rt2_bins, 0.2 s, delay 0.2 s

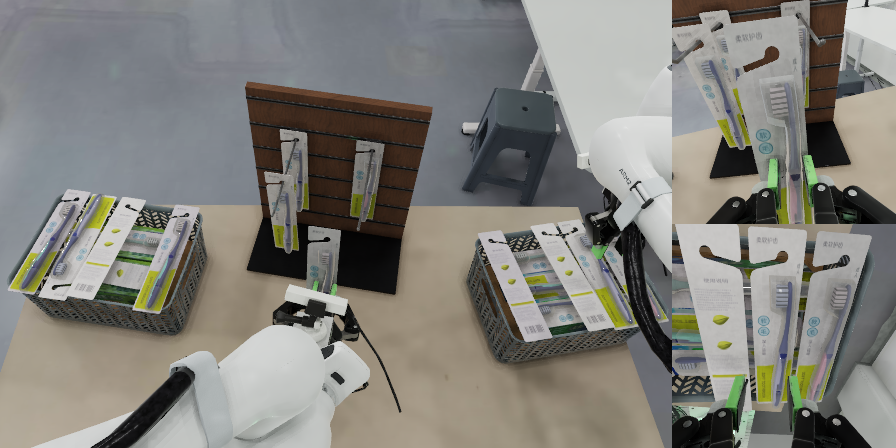R 631 -517 209, -16 -5 -99, 16 -99 3, 34. L 550 -10 209, 93 -18 -33, -19 -98 -1, 21. Camera 146 5 956, 59 -4 -81, -2 -100 3

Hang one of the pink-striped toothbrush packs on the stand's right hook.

0 128 128 128 128 128 128 146 128 128 128 128 128 128 255
